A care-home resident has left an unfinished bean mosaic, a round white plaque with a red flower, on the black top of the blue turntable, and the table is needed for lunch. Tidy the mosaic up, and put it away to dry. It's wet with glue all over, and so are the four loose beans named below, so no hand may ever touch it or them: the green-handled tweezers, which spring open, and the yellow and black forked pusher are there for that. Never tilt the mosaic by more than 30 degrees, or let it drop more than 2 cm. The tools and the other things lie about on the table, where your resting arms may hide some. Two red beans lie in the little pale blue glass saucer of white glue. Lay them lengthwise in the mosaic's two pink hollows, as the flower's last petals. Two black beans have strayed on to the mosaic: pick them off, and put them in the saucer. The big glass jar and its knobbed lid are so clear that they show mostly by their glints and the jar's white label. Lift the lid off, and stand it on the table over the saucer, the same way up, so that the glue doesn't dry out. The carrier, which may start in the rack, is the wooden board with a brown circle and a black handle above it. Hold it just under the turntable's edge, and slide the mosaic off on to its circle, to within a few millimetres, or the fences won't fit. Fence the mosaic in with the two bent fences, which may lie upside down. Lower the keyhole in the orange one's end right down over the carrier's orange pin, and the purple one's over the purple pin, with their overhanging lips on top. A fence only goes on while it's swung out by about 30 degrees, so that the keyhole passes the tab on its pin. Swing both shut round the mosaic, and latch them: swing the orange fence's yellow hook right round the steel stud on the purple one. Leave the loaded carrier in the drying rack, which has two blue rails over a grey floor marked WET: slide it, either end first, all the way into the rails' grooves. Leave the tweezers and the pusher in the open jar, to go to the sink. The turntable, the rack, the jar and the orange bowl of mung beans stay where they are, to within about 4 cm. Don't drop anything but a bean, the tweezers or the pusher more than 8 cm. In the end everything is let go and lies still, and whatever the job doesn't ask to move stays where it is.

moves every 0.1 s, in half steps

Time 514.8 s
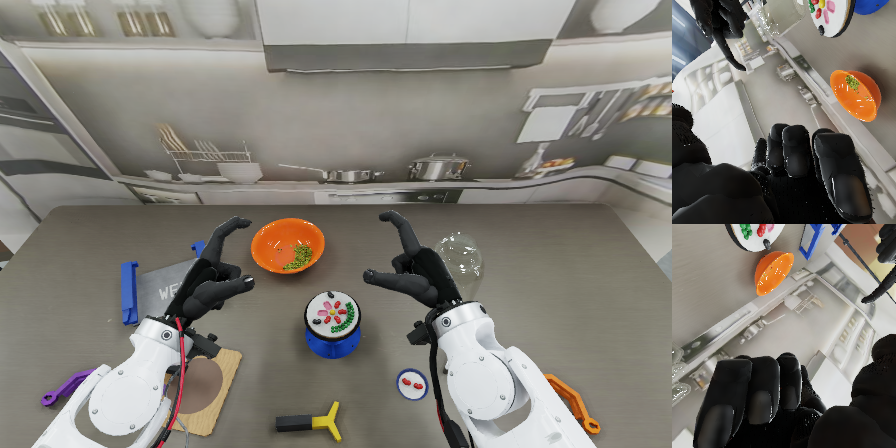C545 R517621343404512525476506403093e574618220 L468617338596480518481497598094e409620217

R524492485491498496500 L480494491495500511500
R549482469482498489500 L461488484491502520500
R562476464482498487500 L449480479490502522500
R561476463482496487500 L451482480490502524500
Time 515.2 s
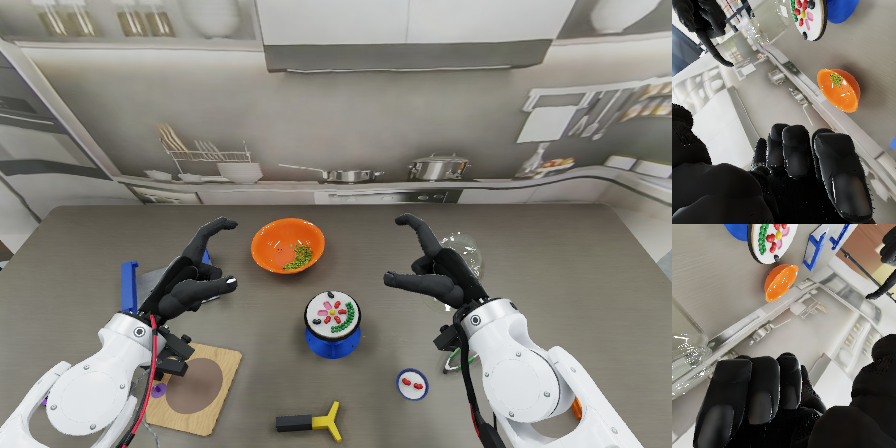C545 R526619337404520521478496403093e582614216 L461615335598495518482502598094e402615215

R562478464479496486500 L452482478489502526500
R562476464481498487500 L451482480490500524500
R561476463482498487500 L454482478490500524500
R561478463481496487500 L454482478490502524500
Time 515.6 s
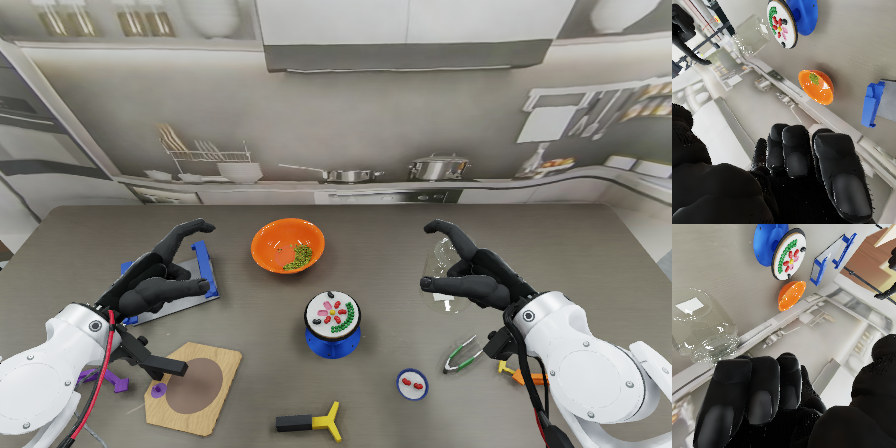C545 R536615331406529516479484403093e592607211 L452613331598511517482506598094e392609211

R562476466481496487500 L453482480490502522500
R564476466481498487500 L451482480490502524500
R564478464481498487500 L452482478489502526500
R560478465481498487500 L453482480490502524500
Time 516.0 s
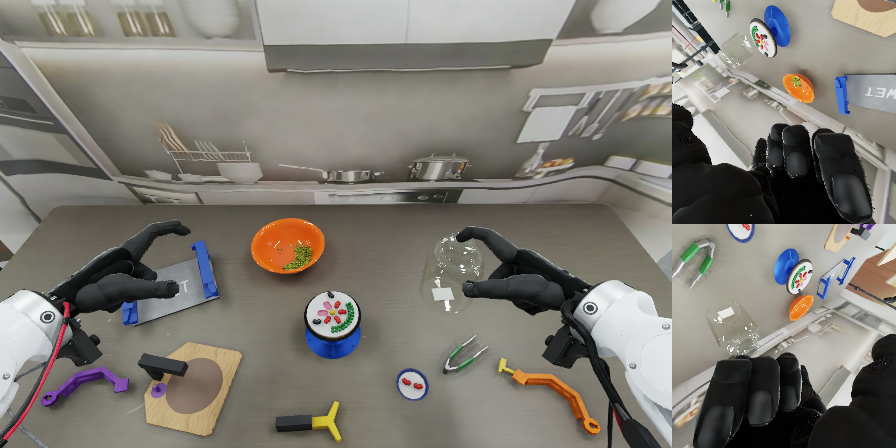C545 R550610323408540507480470407093e601597207 L442610326594532513482512598094e382598209

R562478466481498485500 L453484480490502524500
R562476464481496485500 L451484480490502524500
R562478466481498487500 L453482480490502524500
R561478468481498487500 L451484480488500524500
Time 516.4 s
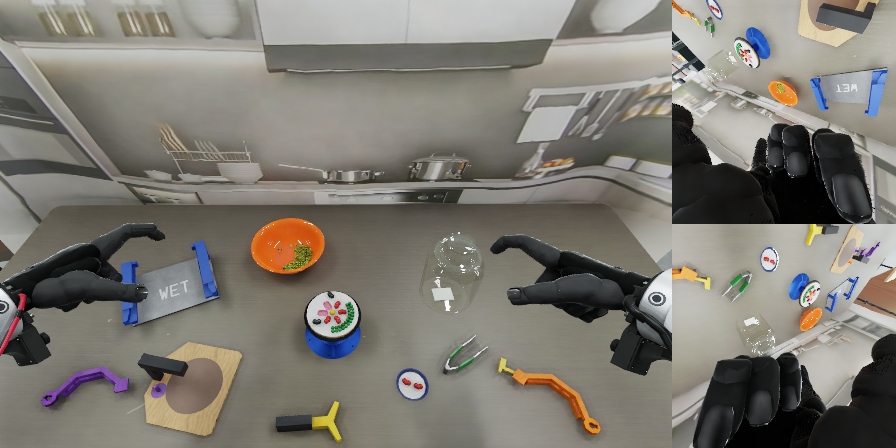C545 R561606315412548497480458411093e606589205 L432607322587548509481517597094e377590208

R564478466479498486500 L451482480490500524500
R565478469480498489500 L453482480490502524500
R539486483489500493500 L449482479489502526500
R515494498 L449482481489502526500
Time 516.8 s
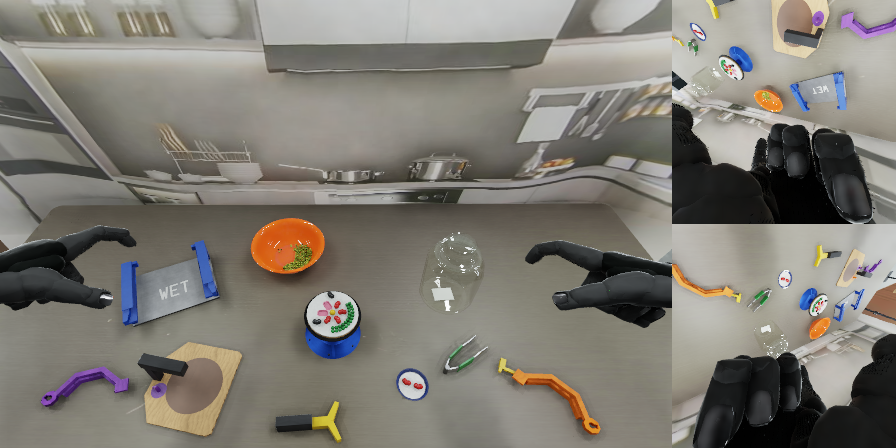C545 R570603310415553491478450416093e609584204 L422604318577563503479522595094e373584207

L456484485490500522500
L475490492495500513500
L480492491497500512500
L478494490495502513500
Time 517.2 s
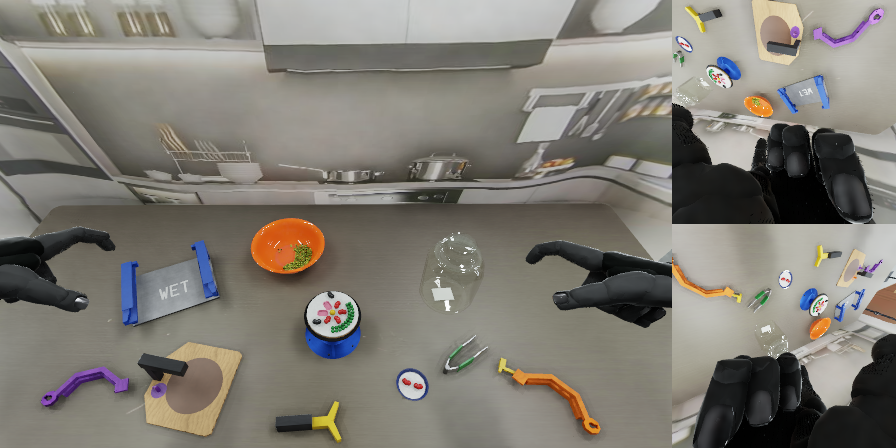C545 R570603310416553491478450416093e609584204 L416603316570571499477524594094e372581207

L480490491495502511500
L481492493496500509500
L484494496496500507500
L484496496498500508500
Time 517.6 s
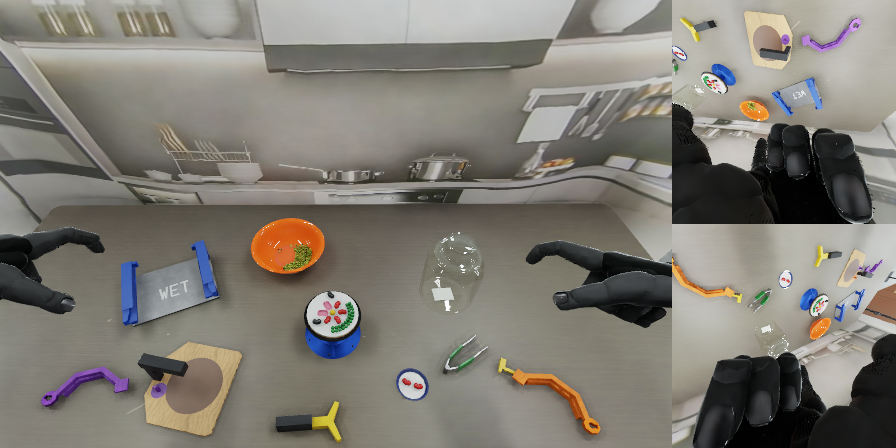C545 R570603310416553491478450416093e609584204 L413601314566575497476525594094e371579208

L484496496498500508500
L487496495497500505500
L489496495497500505500
L492498498
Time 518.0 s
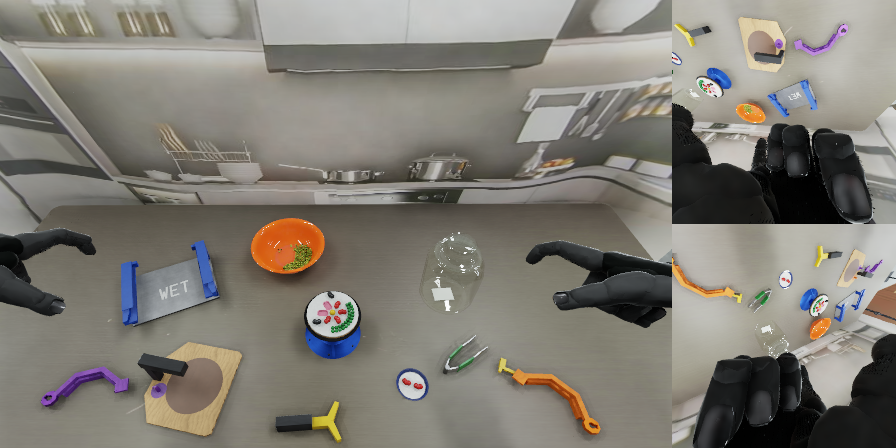C545 R570603310416553491478450416093e609584204 L411601313563578495475526593094e371578208

hold
hold
hold
R497516505505492487500
R493532513513482474500
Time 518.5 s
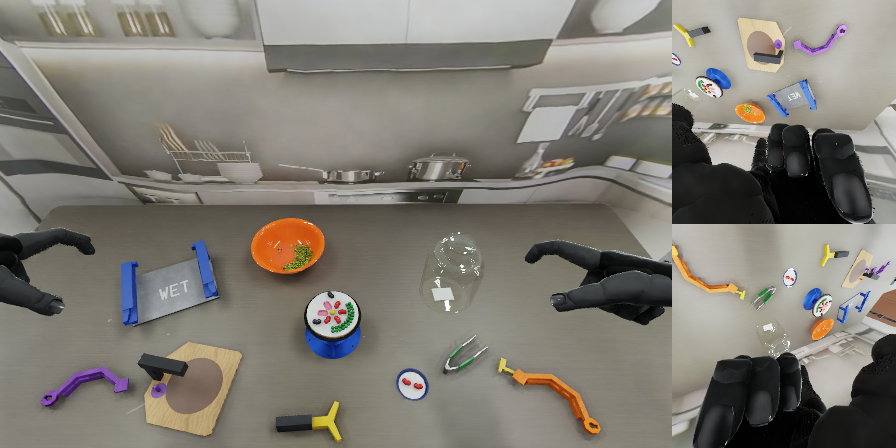C545 R571605312420559490477455414093e610583205 L411600313562578495475526593094e371578208

R486542513512478470500
R487542511512478470500
R485540511512478470500
R485540513512478470500
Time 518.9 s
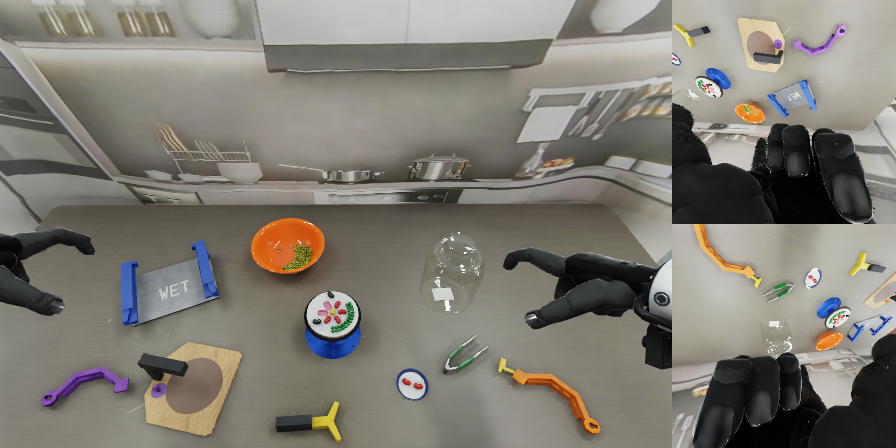C545 R569613315437576486482468407093e612577208 L410600313562578495475526593094e371578208

R485540513512478470500
R486540513512478470500
R487540511512478470500
R487542511512478468500
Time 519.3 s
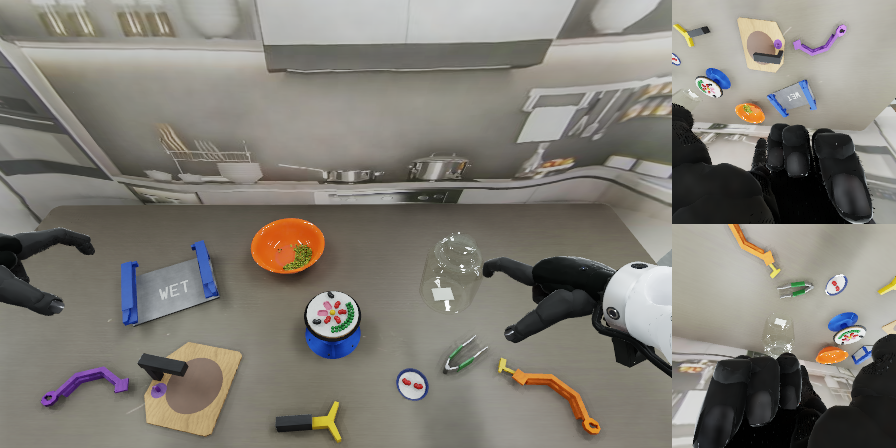C545 R567620318459590486490480402093e615570213 L410600313562578495475526593094e371578208

R487542509512478468500
R489542510512478468500
R489542510512478470500
R485540513513478472500
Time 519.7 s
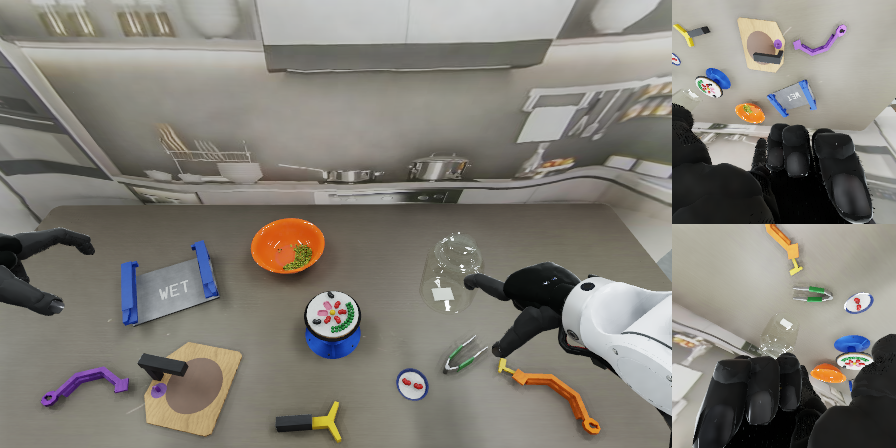C545 R565629320484598490503491400093e615569219 L410600313562578495475526593094e371578208

R485540513513480472500
R485542511511480472500
R485544509511480472491
R488546507511480472491
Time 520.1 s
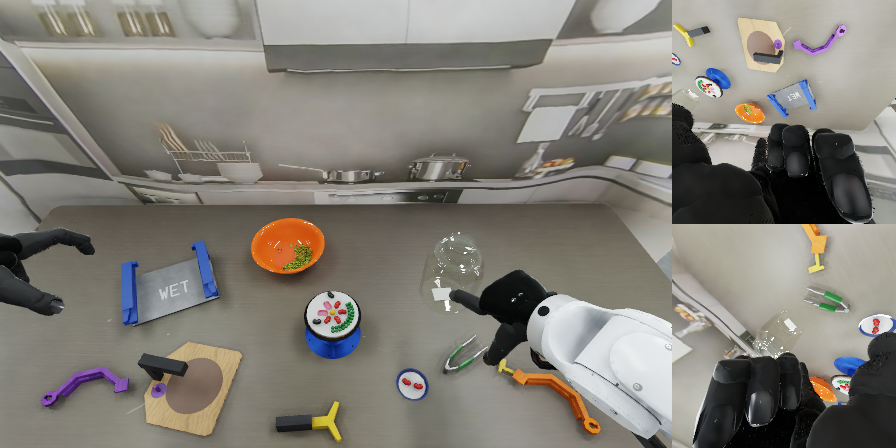C545 R564637322508600500516498401086e613578220 L410600313562578495475526593094e371578208

R488550505511480472487
R488550507511480472491
R488552505511480474487
R488550505511478472492
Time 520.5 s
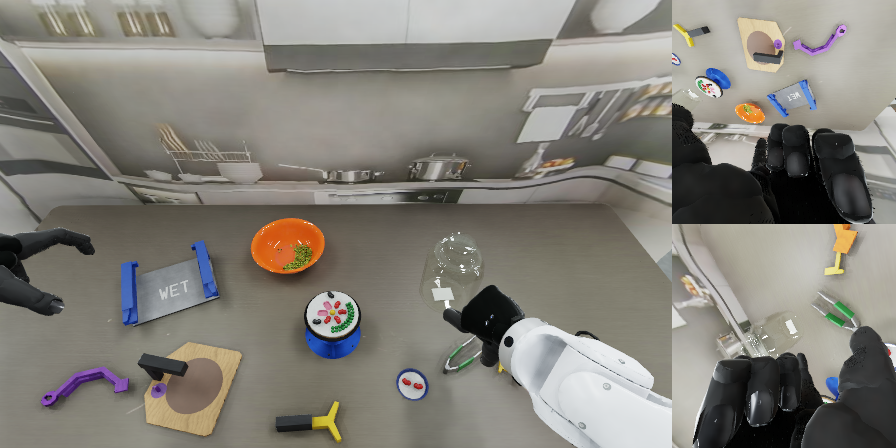C545 R563646324529595512531503405067e610585222 L410600313562578495475526593094e371578208

R491552502510480469488
R491554502511480472491
R492536500506488485500
R494532499503490486492
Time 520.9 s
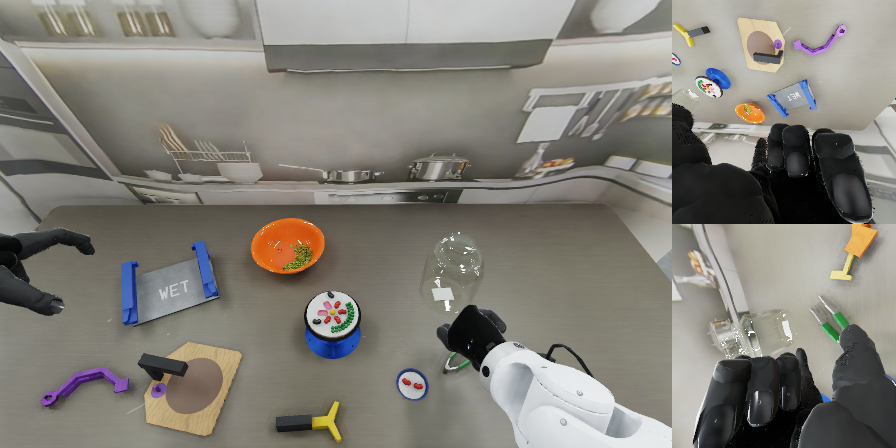C545 R562654325543588522542503409054e607589222 L410600313562578495475526593094e371578208

R497528505507486481491
R494534501506488483500
R496522501502494490500
R496518501502494492500
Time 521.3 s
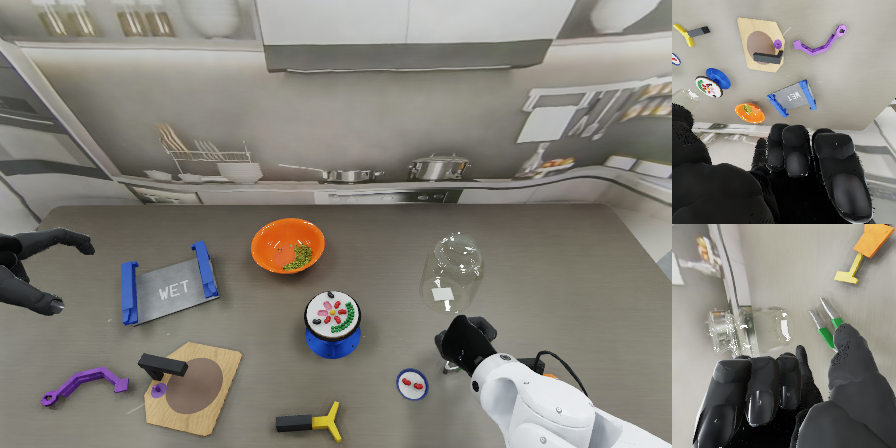C545 R561659325550582529548502412047e606592223 L410600313562578495475526593094e371578208

R497514505504492491500
R496520501502492490500
R496518501504494491500
R496518501504494491500
